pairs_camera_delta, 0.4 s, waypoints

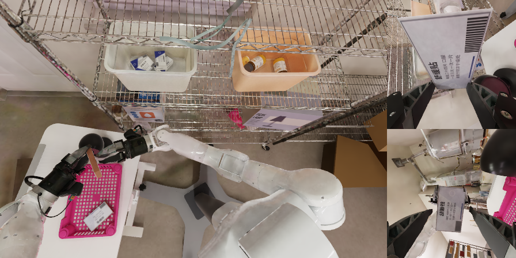R -332 109 634, -84 25 -49, -33 47 82, 86. L -391 82 630, 42 -69 59, -32 49 81, 59. Camera 876, 8 -29 -95

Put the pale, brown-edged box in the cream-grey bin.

R: position x=-28 y=+11 z=-14 rotation rx=-0.5 ry=+0.2 rz=-0.7 grip=-10 | L: position x=+0 y=+0 z=+0 rotation rx=+0.0 ry=+0.0 rz=+0.0 grip=-40
